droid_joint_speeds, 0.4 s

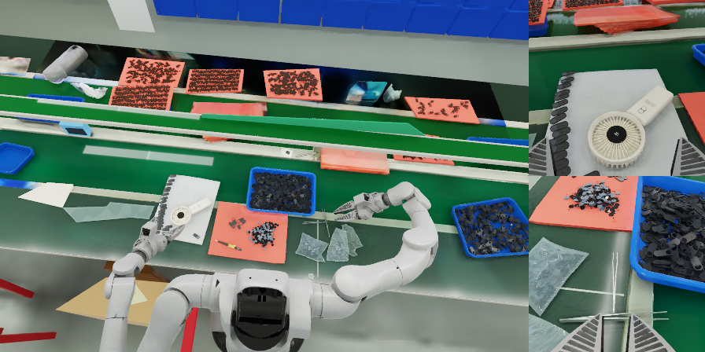R joints 10 -68 -118 -59 49 35 74, 444 -320 77, -6 67 -74, 100 9 1, 24. L joints 138 20 -54 -145 -42 37 -23, 322 420 135, 78 -13 -62, -16 -99 0, 119. Camera -132 5 1424, 49 2 -87, 8 -100 3

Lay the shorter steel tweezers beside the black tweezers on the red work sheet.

[-0.07, 0.06, -0.03, -0.15, 0.00, -0.03, -0.20, 0.79, 0.00, 0.00, 0.00, 0.00, 0.00, 0.00, 0.00, 0.00]
